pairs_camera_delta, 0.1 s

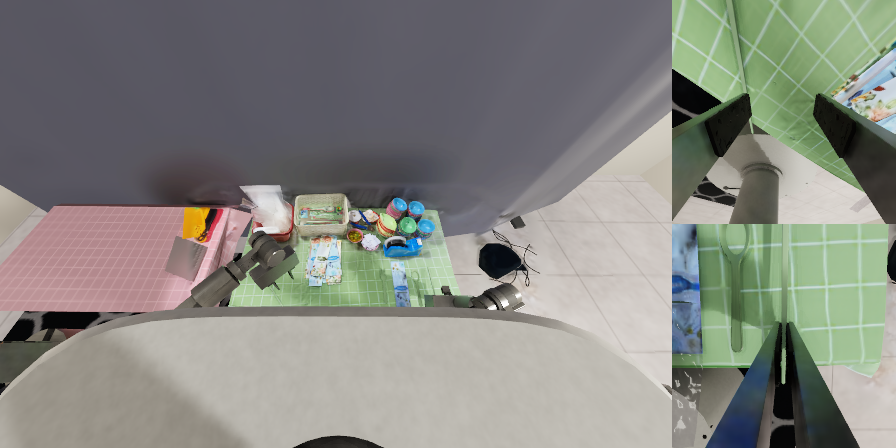R 409 308 929, 1 26 96, 100 1 -1, 3. L -209 232 925, 6 59 80, 77 -54 34, 60. Base. Camera 973, 1 -57 -82

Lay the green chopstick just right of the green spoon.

R: rotation rx=-0.1 ry=-0.1 rz=-0.1 grip=-3 | L: position x=-51 y=+36 z=+20 rotation rx=+1.4 ry=-2.2 rz=+2.6 grip=+1 | base forward=+0 left=+0 turn_left=+0.3
